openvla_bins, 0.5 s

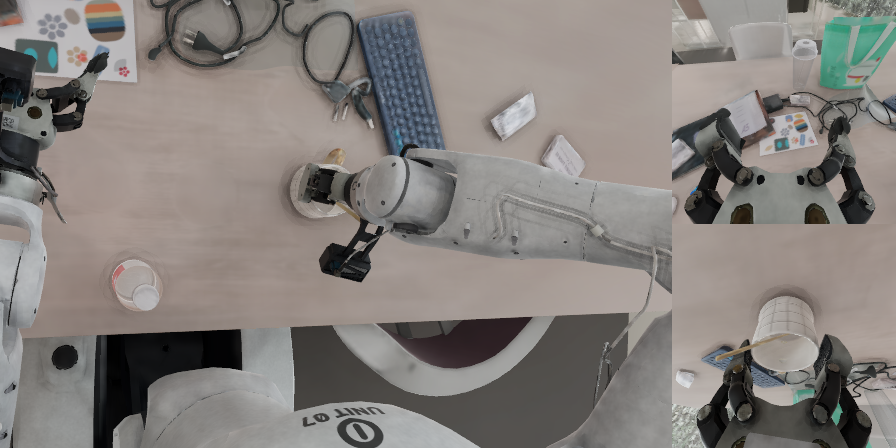R -12 -50 887, -42 -5 90, -87 -25 -42, 87. L -300 -188 557, 6 -97 23, 90 16 41, 120. Camera 877, 42 5 -91

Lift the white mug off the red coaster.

128 128 128 128 128 128 116 128 128 128 128 128 128 255
